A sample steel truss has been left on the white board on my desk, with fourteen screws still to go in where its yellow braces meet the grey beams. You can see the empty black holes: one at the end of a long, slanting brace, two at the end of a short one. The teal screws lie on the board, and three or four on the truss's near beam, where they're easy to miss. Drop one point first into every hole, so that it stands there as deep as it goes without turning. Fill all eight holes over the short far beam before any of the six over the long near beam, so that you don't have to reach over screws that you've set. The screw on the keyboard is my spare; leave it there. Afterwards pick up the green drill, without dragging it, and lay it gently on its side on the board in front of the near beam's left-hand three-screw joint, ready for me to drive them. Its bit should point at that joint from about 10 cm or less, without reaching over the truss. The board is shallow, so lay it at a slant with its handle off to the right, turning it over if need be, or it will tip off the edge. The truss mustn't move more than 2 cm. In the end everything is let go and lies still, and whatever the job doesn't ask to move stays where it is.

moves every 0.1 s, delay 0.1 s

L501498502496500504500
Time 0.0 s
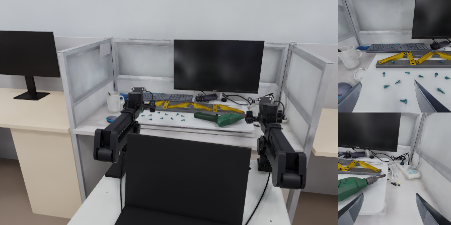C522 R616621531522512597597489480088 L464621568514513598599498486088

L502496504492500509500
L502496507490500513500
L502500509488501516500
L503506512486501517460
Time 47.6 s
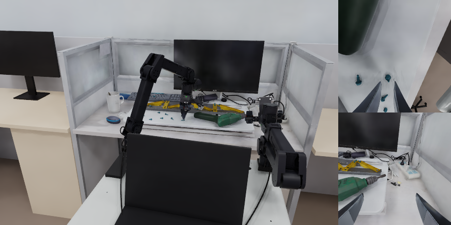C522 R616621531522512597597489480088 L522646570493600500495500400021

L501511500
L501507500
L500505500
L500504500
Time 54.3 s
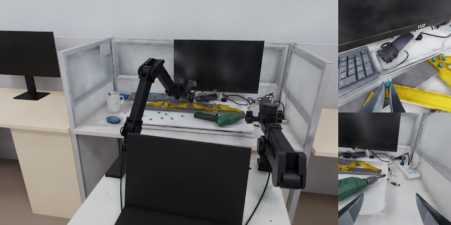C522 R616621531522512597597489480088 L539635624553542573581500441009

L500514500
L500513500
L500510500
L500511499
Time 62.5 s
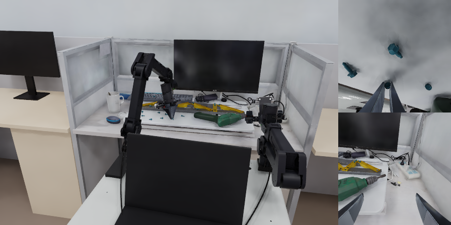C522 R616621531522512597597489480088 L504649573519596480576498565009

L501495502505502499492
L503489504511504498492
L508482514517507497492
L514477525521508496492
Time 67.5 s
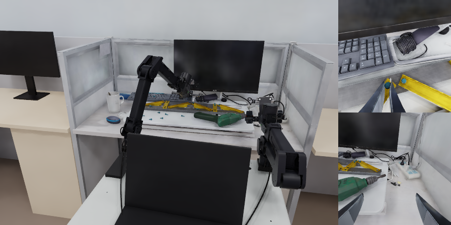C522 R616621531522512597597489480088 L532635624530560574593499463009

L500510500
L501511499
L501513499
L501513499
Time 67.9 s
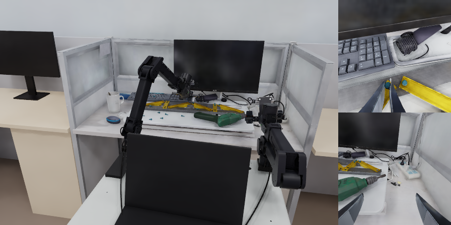C522 R616621531522512597597489480088 L532637625530560574593499463009

L500511499
L500511499
L500513498
L500511498
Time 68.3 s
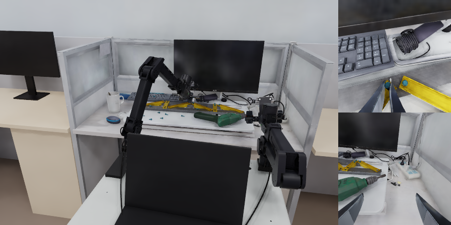C522 R616621531522512597597489480088 L532639625530560574593499463009

L500508498
L501505499
L501505499
L500505499
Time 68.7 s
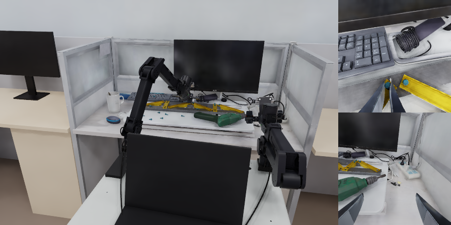C522 R616621531522512597597489480088 L532640625530560574593499463009

L500504499
L500503499
L500502499
hold
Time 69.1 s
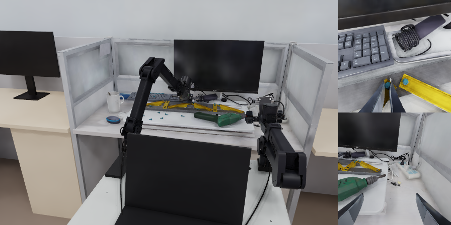C522 R616621531522512597597489480088 L532641625530561573593499463009

hold
L500501499500500500514
L500501499500500500508
L500500500500500500505
hold
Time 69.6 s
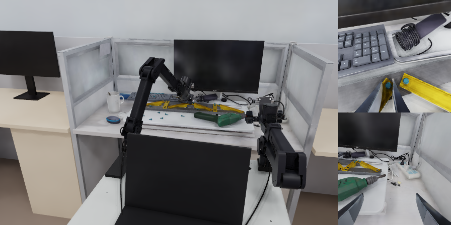C522 R616621531522512597597489480088 L531641625530561573593499463017

hold
hold
L500496500497497497500
L500493499493494493500
L501492498489491488500
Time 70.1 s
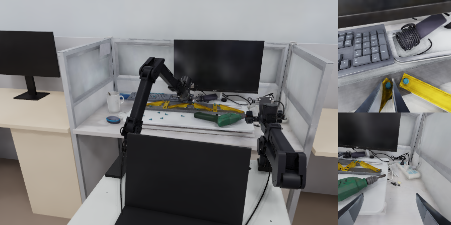C522 R616621531522512597597489480088 L532641625530563572594496465017

L501491496487489486500
L502489493486488485505
L504487490486487486505
L505487487486487486500
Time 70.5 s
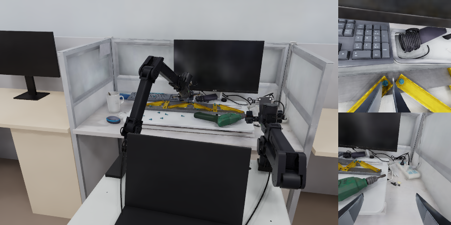C522 R616621531522512597597489480088 L532639623530569565595476481020

L506488485486487486500
L507491484486487486500
L507491485486486487500
L506493486486485488500
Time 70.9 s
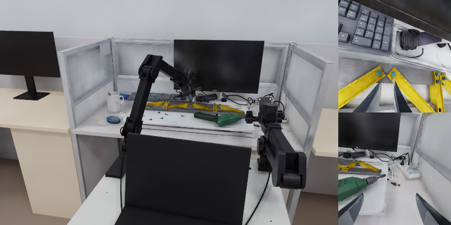C522 R616621531522512597597489480088 L534636618532575558592460502021

L506493486486485488500
L505496486485485488500
L505497486485485489500
L505499486485485489500
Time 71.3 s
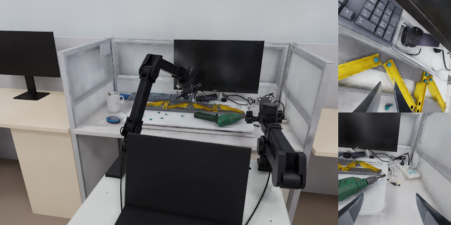C522 R616621531522512597597489480088 L537634613532580551583450526021

L505501486485485490500
L505502487485484491500
L504502488485484491500
L504502488484484492500
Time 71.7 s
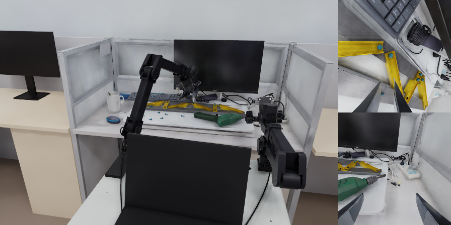C522 R616621531522512597597489480088 L539634609533584543569447549021

L504503489484484492500
L504503488484483493500
L503503488484483493500
L503503489484483493500
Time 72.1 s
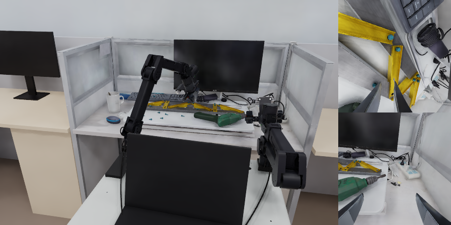C522 R616621531522512597597489480088 L540634605534588534552453571021

L503504490484483494500
L502504490484483494500
L501504490483482495500
L501503491483482495500
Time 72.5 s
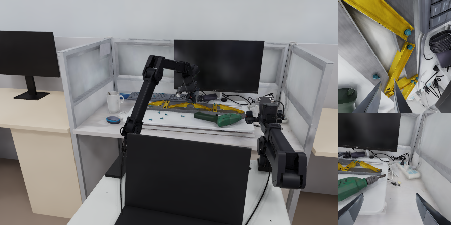C522 R616621531522512597597489480088 L542635602534591525533464587021

L500504491483482496500
L500505491484482497500
L500505492484482497500
L500504492483482497500
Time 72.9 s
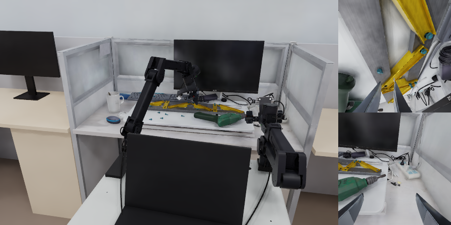C522 R616621531522512597597489480088 L544636599534593516512479597021

L500504492483482498500
L499505492485484499500
L499506492487487499500
L499503494492492500500
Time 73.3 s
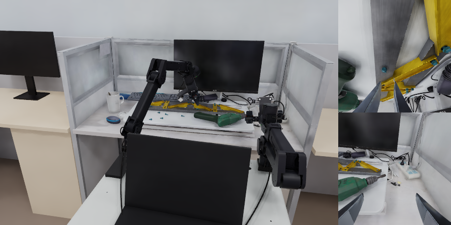C522 R616621531522512597597489480088 L544637598534594507492495600021

L499501495495496500500
L498500497
L498501497
L498501497
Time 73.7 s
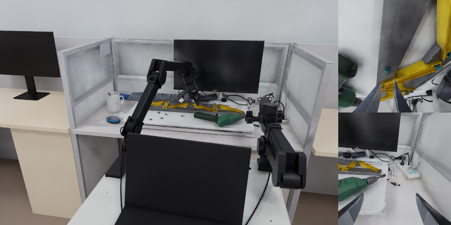C522 R616621531522512597597489480088 L544637597535594506489498599021

L499501497
L499501497
L499501498
hold
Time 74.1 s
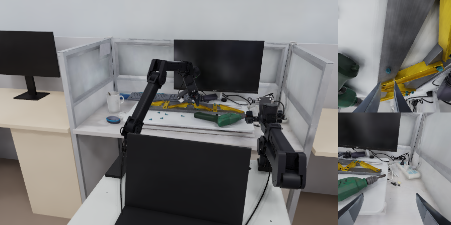C522 R616621531522512597597489480088 L544637597534594505489499599021

hold
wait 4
L500506501
L500513501501501500500
L500514502
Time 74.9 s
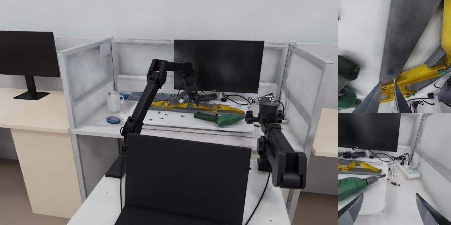C522 R616621531522512597597489480088 L544640596533594503489501599021

L501511503
L502506503
L501504503
L501501502
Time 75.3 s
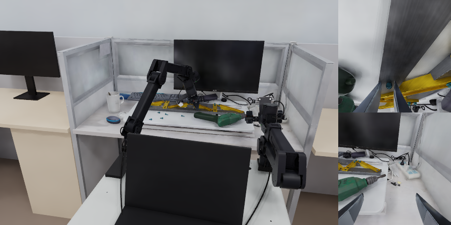C522 R616621531522512597597489480088 L544644596534594504489500599021

L501501502
L500501502
hold
L500501501501501500479
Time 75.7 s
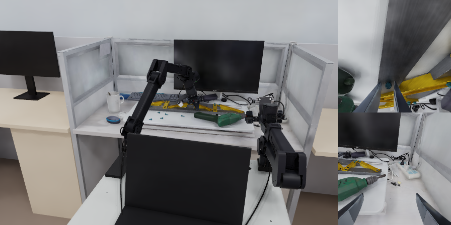C522 R616621531522512597597489480088 L544644596534594504489500599021

L500501501501501500479
L499501500500500501490
L499501501500500501492
L499501501500500501492
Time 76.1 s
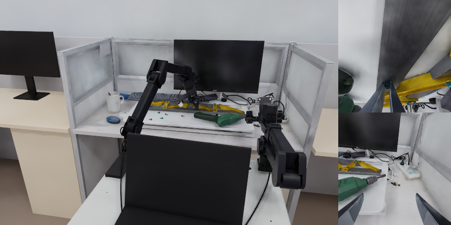C522 R616621531522512597597489480088 L544644597535594504489500599009

L500501500500500500492
L498496501504503503492
L497490502507506506492
L488485507511510509492
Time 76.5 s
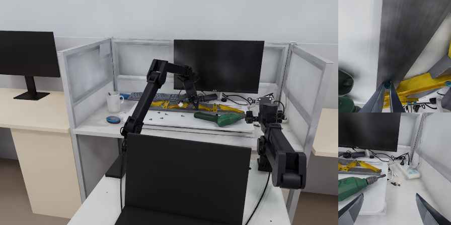C522 R616621531522512597597489480088 L543643597531595507492496600009

L481481512513512510492
L474482517514513512492
L469482521515513512492
L467485522514513513492
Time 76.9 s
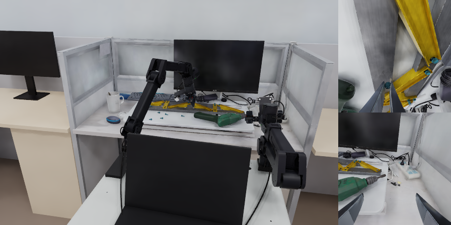C522 R616621531522512597597489480088 L535639603520596517510481598009

L467488522513513513492
L469491520512514514492
L472492519512514514492
L474492518512514514492
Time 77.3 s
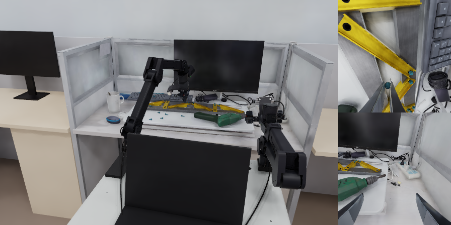C522 R616621531522512597597489480088 L522637610508596528529471591009

L476493518512513514492
L478493517512513515492
L480494517512513515492
L482494516511513516492
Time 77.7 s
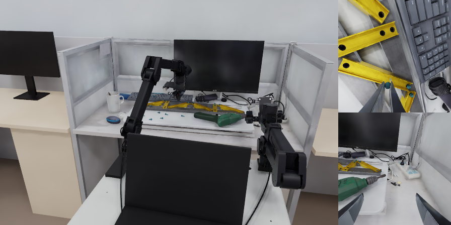C522 R616621531522512597597489480088 L514637616496592539550467581009

L483494515510512516492
L485494514510512517492
L485494513510511517492
L487494512510511517492
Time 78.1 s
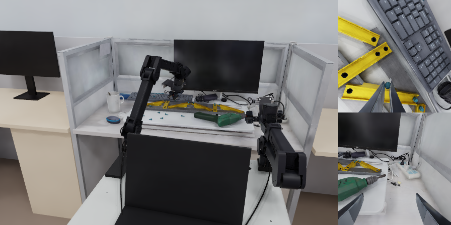C522 R616621531522512597597489480088 L508637620485586549567472568009

L488494512509511518492
L490494511509511518492
L492494510508510517492
L495493508507507512492
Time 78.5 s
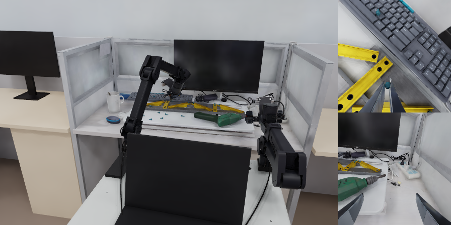C522 R616621531522512597597489480088 L503638623475577558581483556009

L496492507506506511492
L495494507506506513492
L496494506506505512492
L496495506506505511492
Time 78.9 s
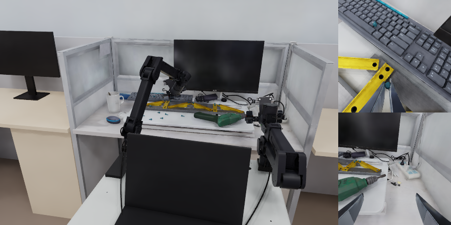C522 R616621531522512597597489480088 L501638625469570564587493549009

L495496507505505511492
L496495506504503507492
L499493504504501503492
L500494502503500501492
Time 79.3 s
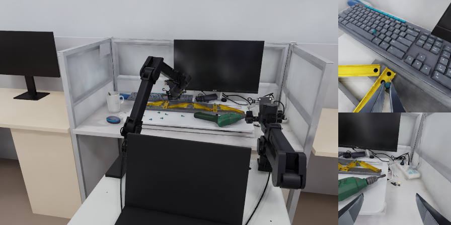C522 R616621531522512597597489480088 L500638626467566567590500544009

L500494502
L500493502
L500493502
L500494502
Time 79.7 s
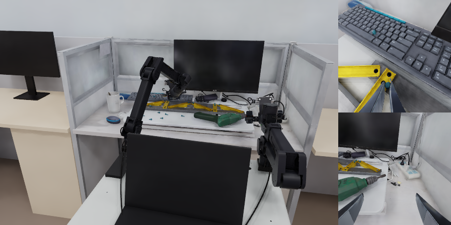C522 R616621531522512597597489480088 L500638627466565568590500544009

L501496501
L501498501
hold
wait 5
L497500502
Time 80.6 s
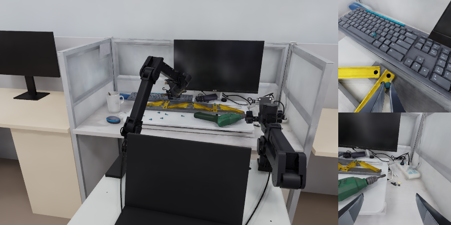C522 R616621531522512597597489480088 L500637627466564569590500544009

L496501504
L495501506
L494501507
L496503505
L498505505
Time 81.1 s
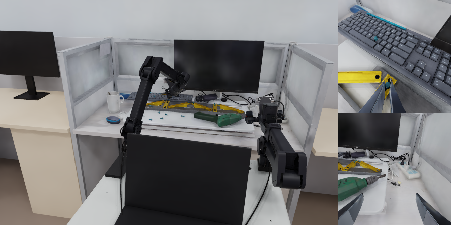C522 R616621531522512597597489480088 L498635629465563569589499545009

L499506506
L500506505
L500510503
L501512501
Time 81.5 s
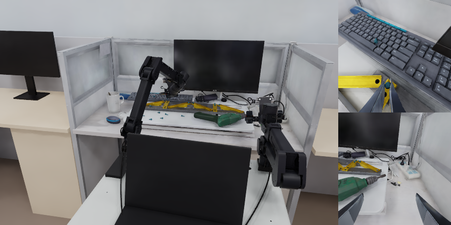C522 R616621531522512597597489480088 L497636631465563570589499545009

L502514500
L501515500
L501514500
L501514500
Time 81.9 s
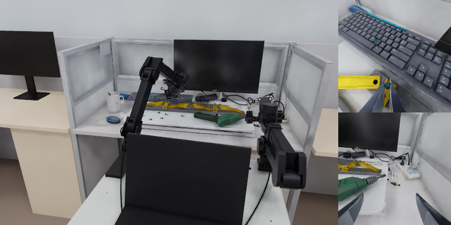C522 R616621531522512597597489480088 L497638631466563570589499545009

L501514499
L501512499
L501510499
L501508499
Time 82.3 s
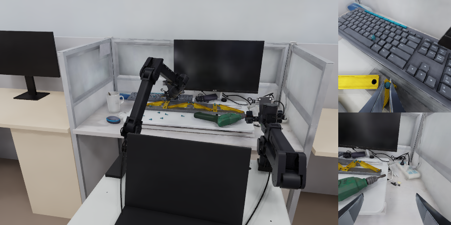C522 R616621531522512597597489480088 L497640631466563570589499545009

L501508499
L501508499
L501508499
L500506499
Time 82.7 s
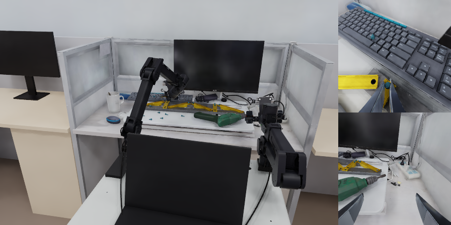C522 R616621531522512597597489480088 L497640631466563570589499545009

L500504499
L501502499
hold
hold
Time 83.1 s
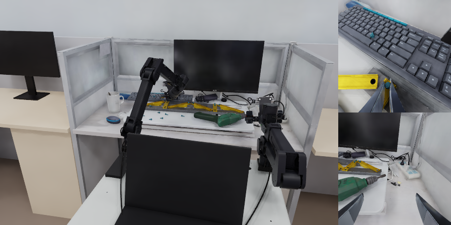C522 R616621531522512597597489480088 L497641631466564569590499545009

L500501499500500500514
L500501500500500500508
L500500500500499500505
hold
hold
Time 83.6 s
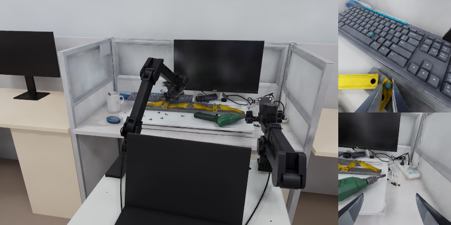C522 R616621531522512597597489480088 L497642631466564569590500545017

hold
hold
L499494499499498495500
L497490498497496490500
L493485494495494485500
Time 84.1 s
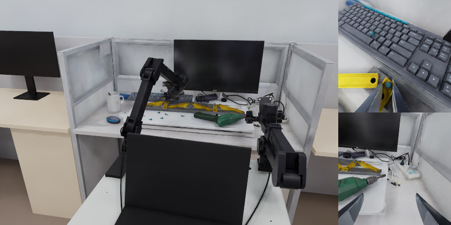C522 R616621531522512597597489480088 L497641631468567567589497546017

L487481491494493482500
L483481487493492481505
L481485484493491481505
L480490483492491481500
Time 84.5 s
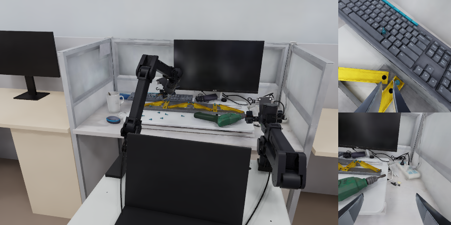C522 R616621531522512597597489480088 L491636627477579557581482556020

L481493483492491482500
L482496483491491482500
L484497484490490483500
L485498485490490483500
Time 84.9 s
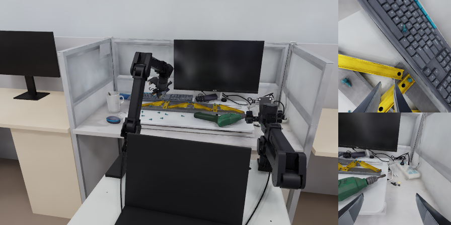C522 R616621531522512597597489480088 L484635621489588545568473569021

L486498486490490483500
L487497487490489483500
L488497488490489484500
L490498488489489485500
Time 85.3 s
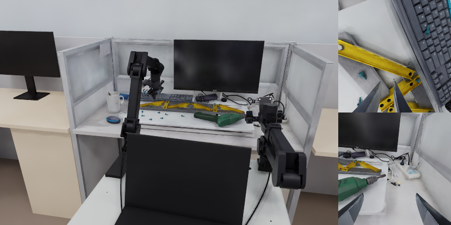C522 R616621531522512597597489480088 L478635616501595532551472581021

L491500488488489485500
L492503489487489485500
L493504489486489485500
L495503490486489486500
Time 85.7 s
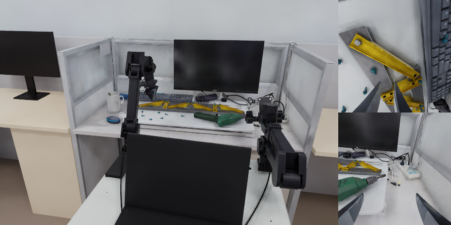C522 R616621531522512597597489480088 L474635613514597519534477591021

L496503490487490487500
L498502492491493491500
L498502493490493492500
L499501494489492491500
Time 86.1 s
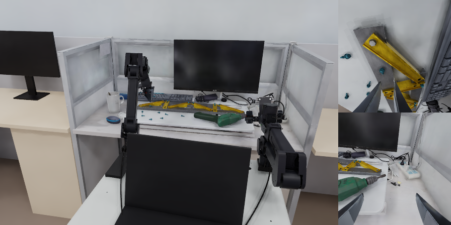C522 R616621531522512597597489480088 L473636611523597509523485596021

L498502493490493491500
L498503492490494492500
L499503493491494493500
L500502494493496495500
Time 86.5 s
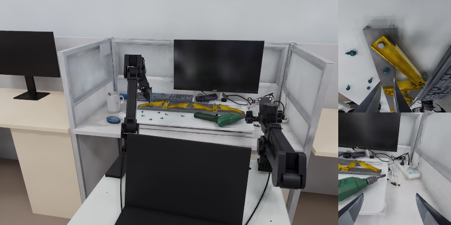C522 R616621531522512597597489480088 L472638610531595500513496599021

L501500496496498497500
L502498498
L502499498
L502499498
